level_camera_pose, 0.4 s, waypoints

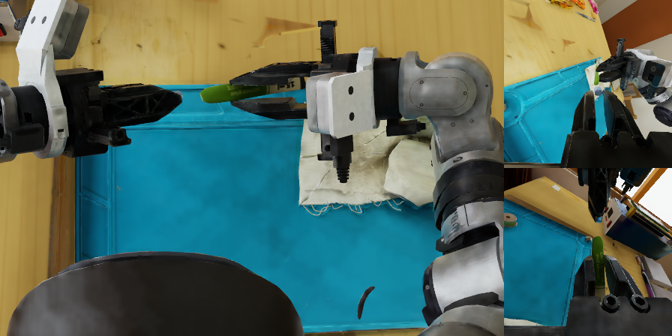R 58 770 276, -95 32 6, -10 -46 88, 13. L -8 747 260, 86 42 30, 51 -78 -36, 10. Camera 853, 8 96 26, 100 -8 0
R515693319405532506490454588013 L498687315586542530551422464010

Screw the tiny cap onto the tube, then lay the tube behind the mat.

R513691321404528506490449586000 L499687315586539534549419467000
